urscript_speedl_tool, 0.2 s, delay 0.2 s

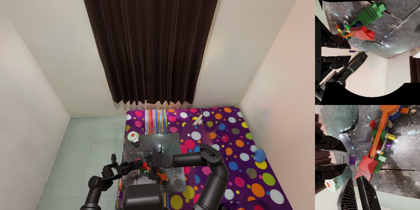R -44 1185 491, -23 87 44, -96 -27 3, 31. L -88 1161 430, 82 40 41, 26 -90 36, 21. Camera 1335, 2 76 65, 100 -2 0

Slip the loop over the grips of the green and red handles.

speedl(in_tool([0.000, 0.000, 0.000, 0.00, 0.00, 0.00]), a=5) # right
rq_move(255) # right
speedl(in_tool([-0.001, 0.003, 0.075, -0.02, 0.01, -0.02]), a=5) # left
rq_move(209) # left
